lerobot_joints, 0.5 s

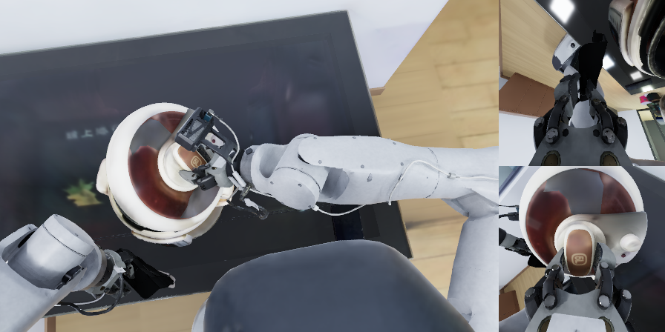R joints 6 -59 5 -113 17 28 32, 393 119 378, 32 77 -55, 77 -55 -32, 51. L joints -92 -48 98 -138 -103 47 -23, 201 289 278, -17 -9 -98, 70 -71 -6, 10. Camera 189 33 1027, 27 -4 -96, -15 -99 0
{"right_j1.pos": 5.6, "right_j2.pos": -58.7, "right_j3.pos": 5.4, "right_j4.pos": -113.4, "right_j5.pos": 16.8, "right_j6.pos": 28.4, "right_j7.pos": 32.4, "right_grip.pos": 42, "left_j1.pos": -92.4, "left_j2.pos": -48.2, "left_j3.pos": 97.9, "left_j4.pos": -137.8, "left_j5.pos": -102.7, "left_j6.pos": 46.8, "left_j7.pos": -22.9, "left_grip.pos": 8}

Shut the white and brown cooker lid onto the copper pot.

{"right_j1.pos": 8.9, "right_j2.pos": -65.1, "right_j3.pos": 4.2, "right_j4.pos": -107.2, "right_j5.pos": 17.9, "right_j6.pos": 30.7, "right_j7.pos": 37.6, "right_grip.pos": 10, "left_j1.pos": -98.9, "left_j2.pos": -56.4, "left_j3.pos": 103.2, "left_j4.pos": -138.2, "left_j5.pos": -97.3, "left_j6.pos": 39.4, "left_j7.pos": -31.0, "left_grip.pos": 0}
